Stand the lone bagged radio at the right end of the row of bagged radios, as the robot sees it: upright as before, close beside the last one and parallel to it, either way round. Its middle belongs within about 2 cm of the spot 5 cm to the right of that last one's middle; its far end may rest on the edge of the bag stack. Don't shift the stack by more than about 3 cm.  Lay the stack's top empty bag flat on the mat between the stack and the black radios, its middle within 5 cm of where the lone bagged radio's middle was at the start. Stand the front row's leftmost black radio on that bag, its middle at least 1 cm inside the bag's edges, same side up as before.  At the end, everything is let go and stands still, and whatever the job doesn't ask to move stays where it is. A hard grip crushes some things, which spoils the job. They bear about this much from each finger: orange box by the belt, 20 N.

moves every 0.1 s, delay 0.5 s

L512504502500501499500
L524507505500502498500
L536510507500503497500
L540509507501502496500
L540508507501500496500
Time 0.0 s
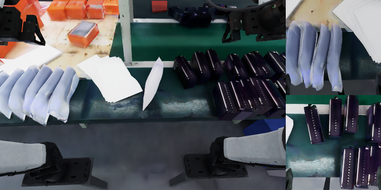C556 R572566343499587548600498505098 L420566338498589546600502502098

L526503505502498497500
L526503505502497497500
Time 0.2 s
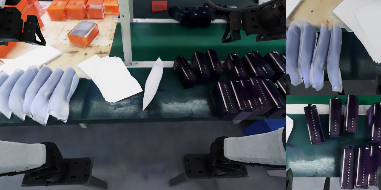C556 R572566343499587548600498505098 L422567339498589546600502501098

L529506507502498496500
L538509508501499496500
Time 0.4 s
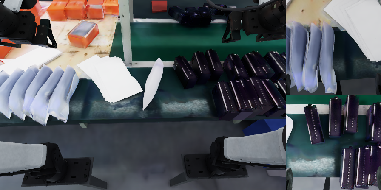C556 R572566343499587548600498505098 L428570340501590544600500497098

L529506506501499496500
L528507508501498496500
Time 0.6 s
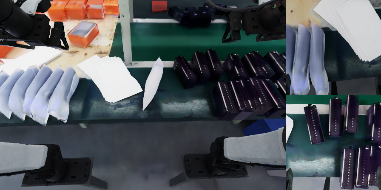C556 R572566343499587548600498505098 L435572341505590543600498493098

L530510509500498496500
L538513510500500496500
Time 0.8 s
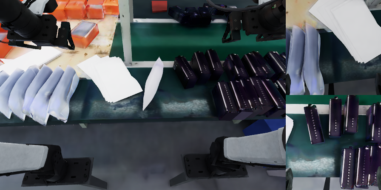C556 R572566343499587548600498505098 L439573342505590544600497494098

L530510509500500497500
L529509510500499497500
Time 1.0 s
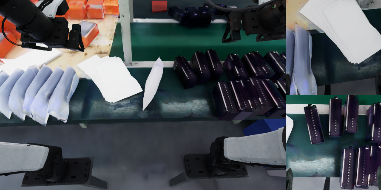C556 R572566343499587548600498505098 L446574342508589544599495491098

L532509510501499497500
L538511511500500496500
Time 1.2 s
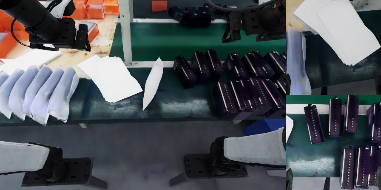C556 R572566343499587548600498505098 L450575343510589544599494491098

L530509509500500497500
L529509510500499496500
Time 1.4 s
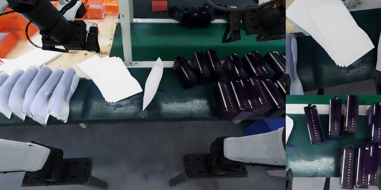C556 R572566343499587548600498505098 L457577344512589543599492488098

L533509510501499496500
L541510510501501496500
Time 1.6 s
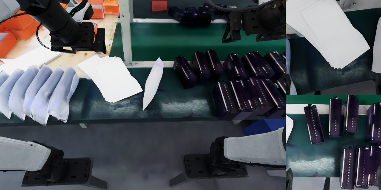C556 R572566343499587548600498505098 L461579346514589543599491488098

L532508509501500497500
L531507510501499496500
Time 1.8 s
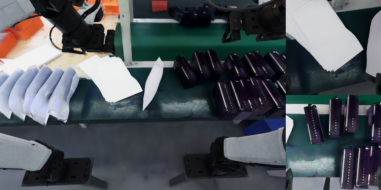C556 R572566343499587548600498505098 L468581347516589542598489485098

L533504512501499496500
L540505513502501495500
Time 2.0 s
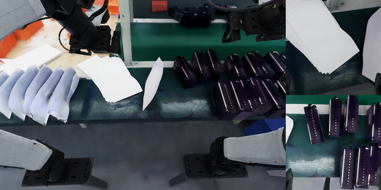C556 R572566343499587548600498505098 L472583348517589542598488485098

L533502511502501496500
L533501511502501495500
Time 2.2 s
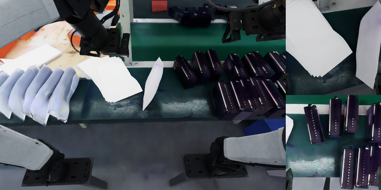C556 R572566343499587548600498505098 L479585348520589541598486483098

L537499512502501494500
L542500513502501494500
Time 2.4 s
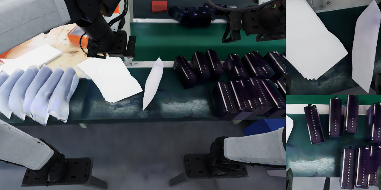C556 R572566343499587548600498505098 L483587349521589540597485483098

L536502510501501495500
L530501508501501495500
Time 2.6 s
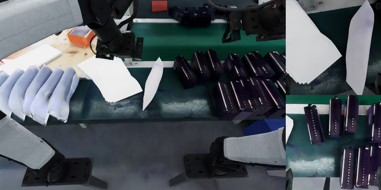C556 R572566343499587548600498505098 L489590351522589539597484481098

L525498507501500495500
L524497507502501495500
